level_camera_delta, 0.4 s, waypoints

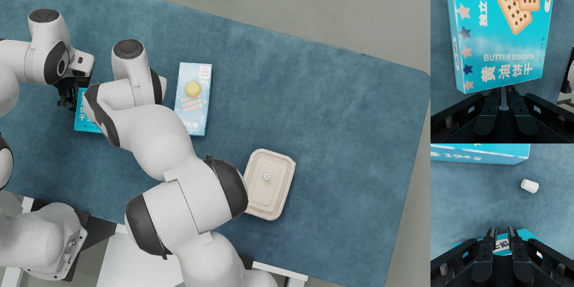R -241 1362 192, -10 93 -34, -11 -35 -93, 19. L -425 1348 224, -5 86 -50, -6 -50 -86, 8. Camera 1400, -1 100 8, 100 1 0

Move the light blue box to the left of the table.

R476507511504500499501 L521513503500504498499
